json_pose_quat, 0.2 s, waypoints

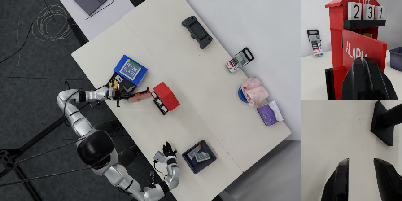R 275 -178 93, 29 77 -58, 73 22 65, 24. L 278 131 219, 72 -67 20, -68 -73 2, 0. Camera 229 -99 1504, 9 12 -99, 80 -60 0
{"right": {"position": [0.275, -0.178, 0.093], "rotation": [0.066, -0.427, -0.778, -0.456], "gripper": 0.024}, "left": {"position": [0.278, 0.131, 0.219], "rotation": [0.289, 0.591, -0.226, 0.719], "gripper": 0.000}}

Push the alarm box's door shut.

{"right": {"position": [0.275, -0.179, 0.093]}, "left": {"position": [0.271, 0.077, 0.215], "rotation": [0.295, 0.592, -0.233, 0.713]}}
